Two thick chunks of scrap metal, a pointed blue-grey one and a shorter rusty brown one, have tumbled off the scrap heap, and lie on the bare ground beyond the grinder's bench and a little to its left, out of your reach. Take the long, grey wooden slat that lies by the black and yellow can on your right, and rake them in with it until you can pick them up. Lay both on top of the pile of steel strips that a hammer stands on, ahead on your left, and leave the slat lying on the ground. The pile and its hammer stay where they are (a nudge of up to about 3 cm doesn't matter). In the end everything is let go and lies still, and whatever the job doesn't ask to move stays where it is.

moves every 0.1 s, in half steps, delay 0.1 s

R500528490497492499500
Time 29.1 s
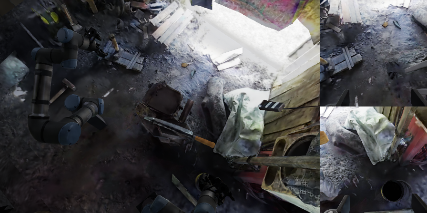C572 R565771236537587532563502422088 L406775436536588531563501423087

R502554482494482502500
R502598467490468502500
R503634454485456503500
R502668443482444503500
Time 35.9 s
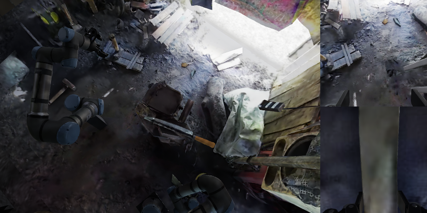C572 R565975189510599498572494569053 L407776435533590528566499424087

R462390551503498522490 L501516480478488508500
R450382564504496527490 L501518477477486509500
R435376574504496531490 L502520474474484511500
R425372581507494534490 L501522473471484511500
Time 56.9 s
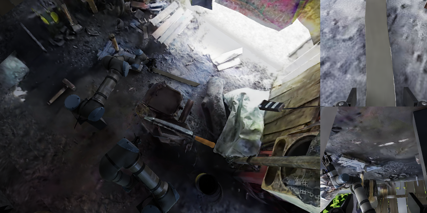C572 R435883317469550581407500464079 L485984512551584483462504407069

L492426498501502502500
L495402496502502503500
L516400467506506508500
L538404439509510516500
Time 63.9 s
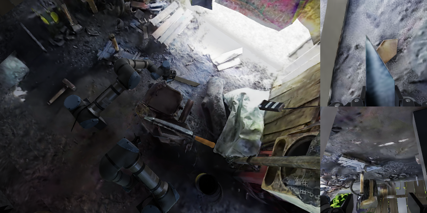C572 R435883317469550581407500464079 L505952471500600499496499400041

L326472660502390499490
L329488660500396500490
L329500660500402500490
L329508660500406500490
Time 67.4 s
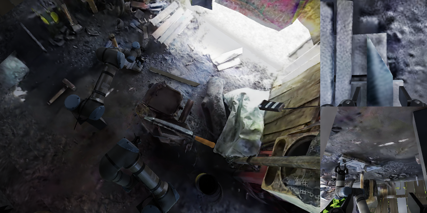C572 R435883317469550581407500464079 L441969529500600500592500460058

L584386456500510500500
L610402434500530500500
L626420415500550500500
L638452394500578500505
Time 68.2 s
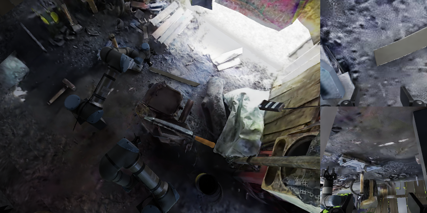C572 R435883317469550581407500464079 L469954509500600500561500421063

L648524359500636500505
L648528356500638500506
L647528357500638500506
L647528354501640502506
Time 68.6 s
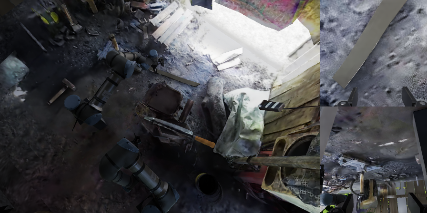C572 R435883317469550581407500464079 L487957493500600500509500400067

L647530354501640502505
L641528359501636502506
L636528362501632502505
L618524379501614502500
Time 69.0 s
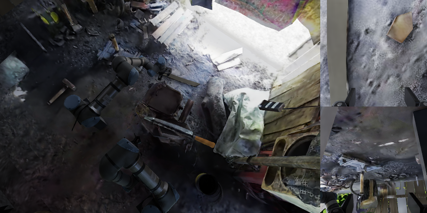C572 R435883317469550581407500464079 L505960476500600500453501412073

L604522394499600503500
L571516424498570501500
L545512449498546501500
L524506471498524501500
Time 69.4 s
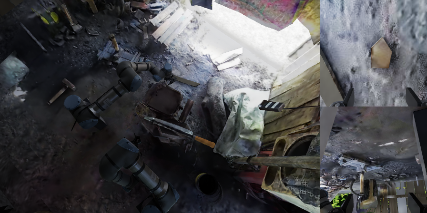C572 R435883317469550581407500464079 L517963465500600501423501436075

L510504483498512501500
L503502491
L501502494
L499502496
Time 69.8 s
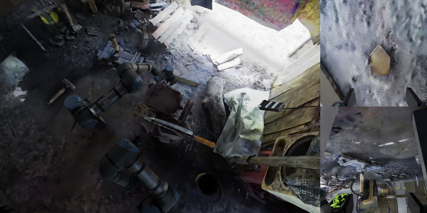C572 R435883317469550581407500464079 L518963463500600500420500440075

hold
hold
hold
hold
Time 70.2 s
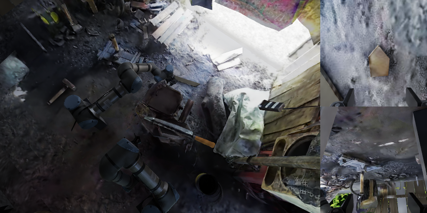C572 R435883317469550581407500464079 L518963463500600500420500440075

hold
L502520496
L506540491502498499500
L510568483502496499500
L514590478
L514602478502496499500
L515608480
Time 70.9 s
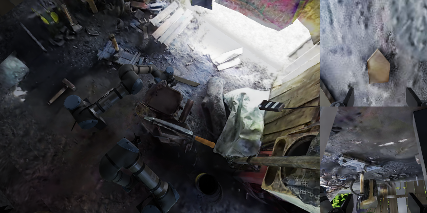C572 R435883317469550581407500464079 L519972460500600500421500439075

L511600485
L508590490502498499500
L505572494
L503558498
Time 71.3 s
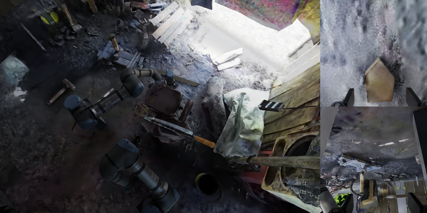C572 R435883317469550581407500464079 L520984458500600500421500438075

L502538499
L501524502
L500514500500500500460
L500506500500500500460
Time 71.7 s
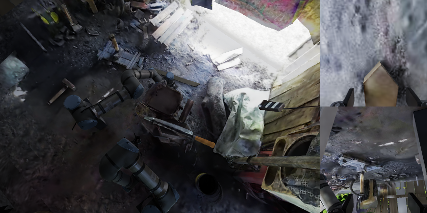C572 R435883317469550581407500464079 L520988458500600500422501438075

L500502500500500500460
hold
L500500500500500500460
L501500502500500500460
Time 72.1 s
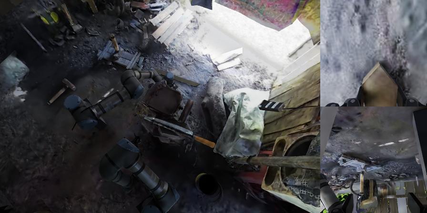C572 R435883317469550581407500464079 L520989458500600500422500438048

L501500502500500500460
L501500502500500500460
hold
hold
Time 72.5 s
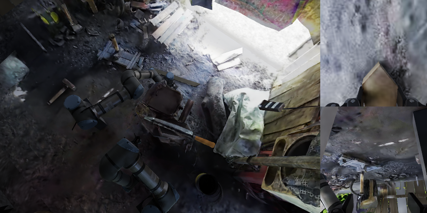C572 R435883317469550581407500464079 L520989458500600500422500438048

L500484500
L498468501
L489438505
L483408514500498500490
L466380531502496499490
L446364545502494499490
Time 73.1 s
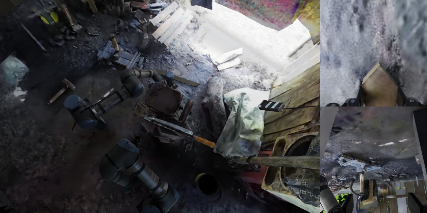C572 R435883317469550581407500464079 L518982459499600500422499437048

L418362564502490499490
L392364580502488499490
L366380598500484500490
L347394609500480500490
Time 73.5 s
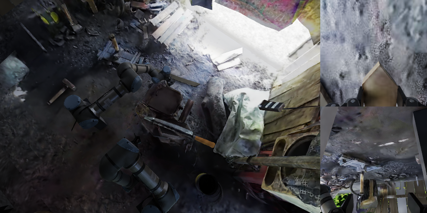C572 R435883317469550581407500464079 L508967466499600500425499434048

L330410620502478499490
L317422626502476499490
L311430631502474499490
L308436633502474499490
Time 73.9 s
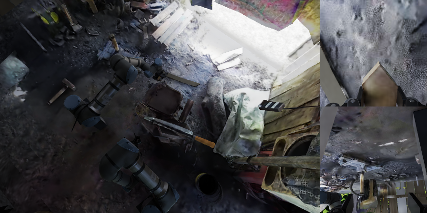C572 R435883317469550581407500464079 L487957480499600499431499427048

L308446633502474499490
L308454633502474499490
L308470633502476499490
L309480632502476499490
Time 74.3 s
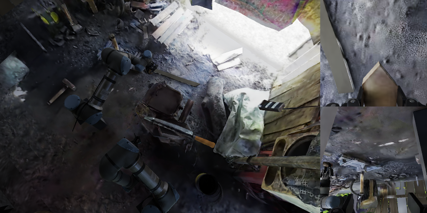C572 R435883317469550581407500464079 L463951496499600499440499420048

L311492631502478499490
L311498631502480499490
L311504631502480499490
L311506631502480499490
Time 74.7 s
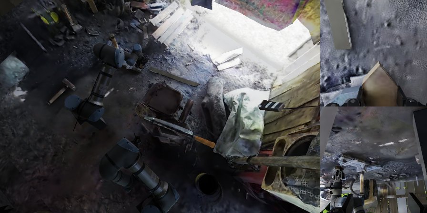C572 R435883317469550581407500464079 L441951512499600499447499415048

L311510628502480499490
L313514627502480499490
L327528615500482500490
L342540605500484500490
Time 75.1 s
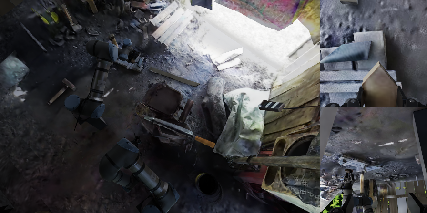C572 R435883317469550581407500464079 L418953527500600500455500411048

L370562583500488500490
L395582566500492500490
L424594545
L448598531
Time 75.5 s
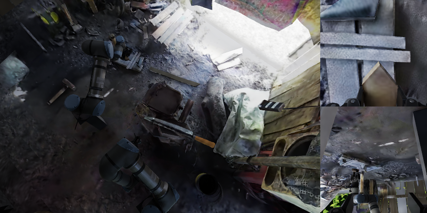C572 R435883317469550581407500464079 L403961537500600499459499409048

L468588520
L480576514
L488558508
L495544506
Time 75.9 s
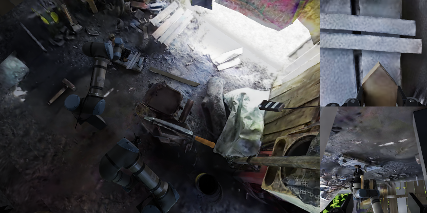C572 R435883317469550581407500464079 L399971539500600499459499409048

L498528504502500499517
L498514504502500499517
L501506504502500499517
L501500504502500499517
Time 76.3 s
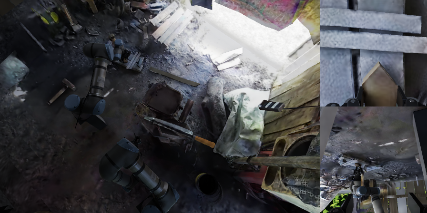C572 R435883317469550581407500464079 L399975539500600499459499409049

L501498504503500501516
hold
hold
hold
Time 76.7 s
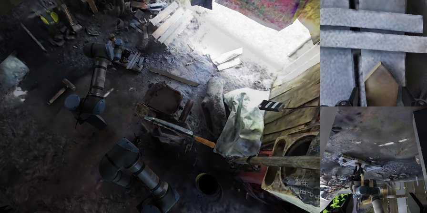C572 R435883317469550581407500464079 L399975539500600500459500409065

hold
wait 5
L500482500
L502464499
L515438494
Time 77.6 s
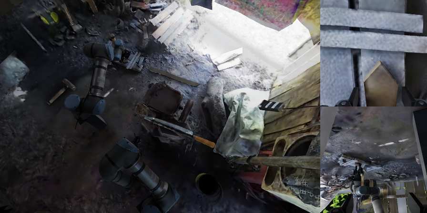C572 R435883317469550581407500464079 L399974539500600501459500409065

L526416489
L549396476
L565380467
L574364459
